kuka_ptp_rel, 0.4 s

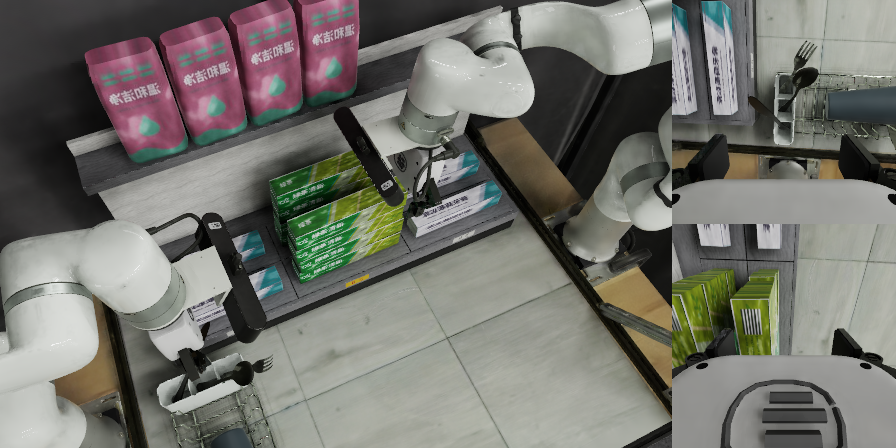R joints -24 -12 10 61 3 64 -19, 117 -106 291, 0 12 -99, -100 -4 -1, 89. L joints -4 -48 0 37 3 83 -5, 5 293 306, 4 -5 -100, -100 -4 -4, 89. Camera -322 210 1070, 47 -21 -86, -40 -92 1

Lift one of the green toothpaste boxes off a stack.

R: PTP_REL {A1 -4.29, A2 4.08, A3 2.22, A4 3.25, A5 0.99, A6 -1.99, A7 -2.53}
